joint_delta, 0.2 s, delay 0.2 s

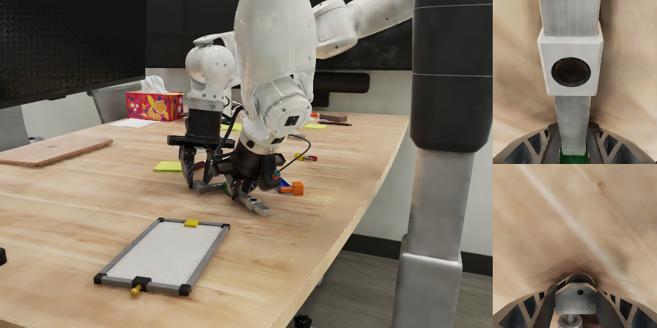R joints -23 -106 4 -36 160 -2 -69, 453 173 20, 8 15 -99, -63 -76 -16, 27. L joints -19 -44 79 -116 84 12 -17, 356 181 14, 45 -34 -83, 61 80 1, 16. Camera 28 880 294, 39 -88 -27, -91 -40 0

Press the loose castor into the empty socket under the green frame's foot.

R487497510462436474483473 L502498500501499498499484
